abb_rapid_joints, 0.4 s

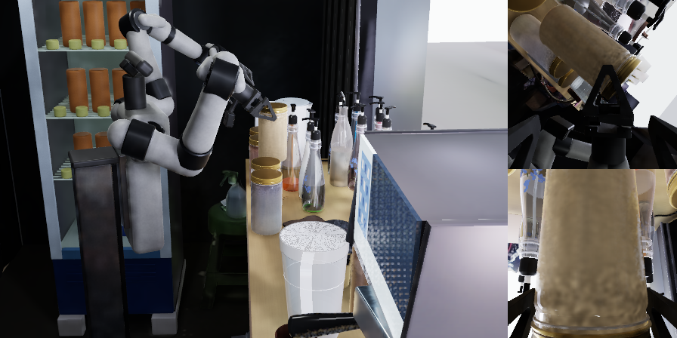R joints 21 152 107 -133 19 7 -76, 397 29 289, 75 -10 -65, 12 99 -1, 88. L joints -10 154 -2 -128 -126 74 18, 362 173 324, 23 -87 -43, 64 -20 75, 90. Camera -304 -1635 767, 34 87 -34, 93 -36 0
T_ROB_R: MoveAbsJ [21.2,152.1,106.7,-133.4,18.8,6.7,-75.5], vmax, fine, tool0;
T_ROB_R: g_MoveTo 87.7;
T_ROB_L: MoveAbsJ [-9.8,153.7,-2.1,-128.0,-125.6,74.4,18.5], vmax, fine, tool0;
T_ROB_L: g_MoveTo 90.0;

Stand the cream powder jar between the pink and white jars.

T_ROB_R: MoveAbsJ [27.3,158.2,108.3,-136.5,14.0,16.4,-75.7], vmax, fine, tool0;
T_ROB_R: g_MoveTo 59.7;
